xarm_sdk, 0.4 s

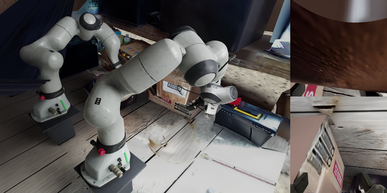R 630 -314 201, 20 71 -68, -98 12 -16, 88. L 611 -98 197, 22 -66 -72, -98 -15 -16, 88. Camera -296 -744 921, 61 56 -56, 68 -74 0
right.set_servo_cartesian([629.6, -314.5, 200.6, -166.4, 45.6, -87.4])
right.set_gripper_position(850)
left.set_servo_cartesian([611.2, -98.3, 197.0, -167.7, -42.4, -89.5])
left.set_gripper_position(848)

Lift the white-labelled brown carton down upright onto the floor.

right.set_servo_cartesian([608.2, -290.1, 223.9, -165.3, 47.2, -84.7])
left.set_servo_cartesian([590.2, -126.5, 220.3, -165.8, -43.6, -92.9])
